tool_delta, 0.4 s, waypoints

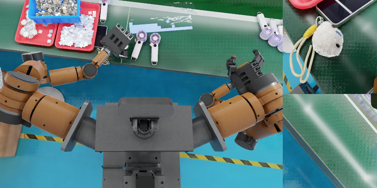R 578 1219 500, 1 61 79, -100 3 -1, 92, tips -95 -65 156, -133 -160 151, -109 -180 149, -37 -91 43, -19 -109 35. L -97 1338 632, -8 99 12, 4 -12 99, 63, tips -95 72 151, -111 135 153, -88 155 152, -37 90 43, -18 109 35. Camera 1358, 1 97 23, 100 -1 0

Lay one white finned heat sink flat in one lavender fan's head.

R500500500500500500499i500500500m500501500r500500500l500500500 L499500502500500500499t500500500i500499500m501499500r500500499l500500500
